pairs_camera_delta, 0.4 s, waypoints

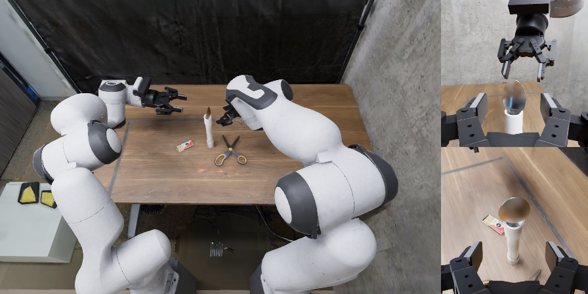R 8 -132 1052, -61 13 78, 43 -78 47, 66. L -162 -181 1066, 98 17 -7, -18 84 -52, 56. Camera 1106, -2 -53 -85

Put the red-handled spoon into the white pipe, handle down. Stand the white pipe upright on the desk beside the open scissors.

done
